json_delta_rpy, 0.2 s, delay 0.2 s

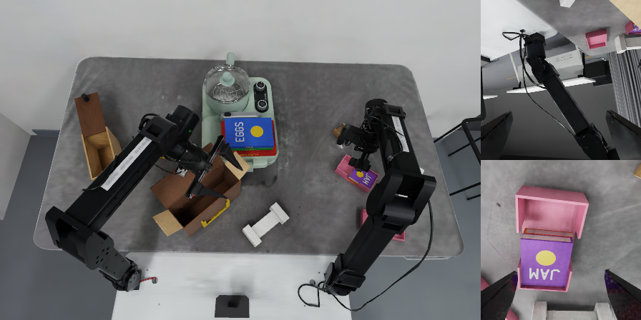R 375 -418 92, -9 -20 -98, 88 -48 2, 71. L 229 12 261, -34 -80 -49, 89 -44 12, 76. Camera 4 11 941, 39 -3 -92, 2 -100 4

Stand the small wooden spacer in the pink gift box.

{"right": {"position": {"x": 26.0, "y": 7.5, "z": 5.6}, "rotation": {"roll": -0.1, "pitch": -0.3, "yaw": 13.8}, "grip": 0.84}}
